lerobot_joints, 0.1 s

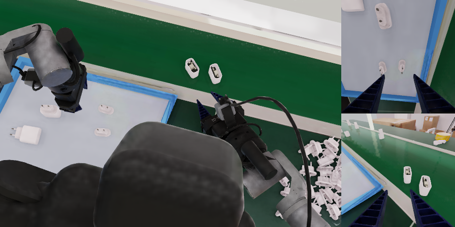R joints -15 -41 46 -100 -21 5 -80, 401 -38 90, 66 68 -33, 72 -70 0, 46. L joints -38 78 -44 -116 76 76 -51, 303 288 129, 1 -1 -100, 100 7 0, 58. Camera 34 -34 1167, 27 7 -96, 26 -97 0
{"right_j1.pos": -14.6, "right_j2.pos": -41.3, "right_j3.pos": 46.0, "right_j4.pos": -99.7, "right_j5.pos": -21.4, "right_j6.pos": 5.0, "right_j7.pos": -79.5, "right_grip.pos": 44, "left_j1.pos": -37.9, "left_j2.pos": 78.0, "left_j3.pos": -44.1, "left_j4.pos": -116.5, "left_j5.pos": 75.5, "left_j6.pos": 76.4, "left_j7.pos": -51.1, "left_grip.pos": 56}

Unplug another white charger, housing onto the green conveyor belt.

{"right_j1.pos": -16.9, "right_j2.pos": -47.5, "right_j3.pos": 53.1, "right_j4.pos": -107.6, "right_j5.pos": -22.5, "right_j6.pos": 5.0, "right_j7.pos": -79.5, "right_grip.pos": 45, "left_j1.pos": -27.6, "left_j2.pos": 87.5, "left_j3.pos": -40.0, "left_j4.pos": -116.5, "left_j5.pos": 79.2, "left_j6.pos": 68.5, "left_j7.pos": -47.6, "left_grip.pos": 56}
